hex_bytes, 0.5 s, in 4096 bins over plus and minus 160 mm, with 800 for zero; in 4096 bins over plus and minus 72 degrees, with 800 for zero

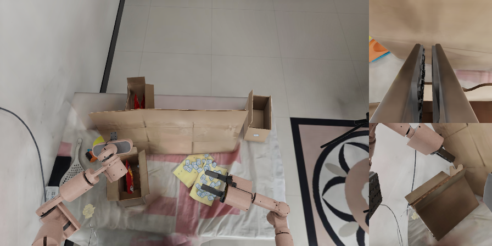R 92 1144 383, -94 -11 34, 25 49 84, 82. L -301 1195 572, -9 84 53, 99 0 17, 4. Camera 1398, 0 87 49, 100 0 0

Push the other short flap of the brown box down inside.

8008008008008008000137827D88D6800800800F39
